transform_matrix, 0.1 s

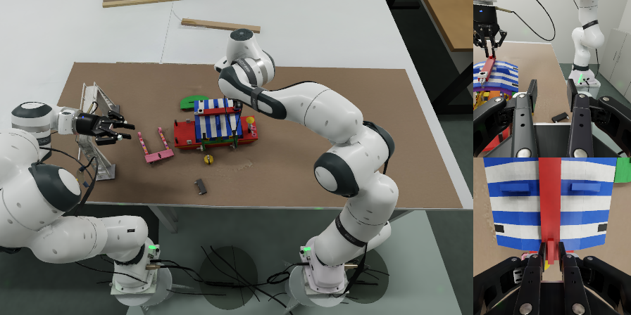R 519 -18 205, 0 3 -100, 99 12 1, 20. L 332 347 299, -12 -99 -12, -99 11 9, 39. Camera -189 -7 1126, 46 -1 -89, 0 -100 2
right matrix: -0.116 0.993 0.002 0.519 0.993 0.115 0.029 -0.018 0.029 0.005 -1.000 0.205; gripper: 0.020
left matrix: 0.073 -0.990 -0.121 0.332 -0.125 0.111 -0.986 0.347 0.990 0.087 -0.115 0.299; gripper: 0.039

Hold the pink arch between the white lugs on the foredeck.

right matrix: -0.122 0.993 0.002 0.516 0.992 0.122 0.029 -0.022 0.029 0.006 -1.000 0.230
left matrix: -0.037 -0.977 -0.210 0.358 -0.283 0.212 -0.935 0.352 0.958 0.025 -0.285 0.300
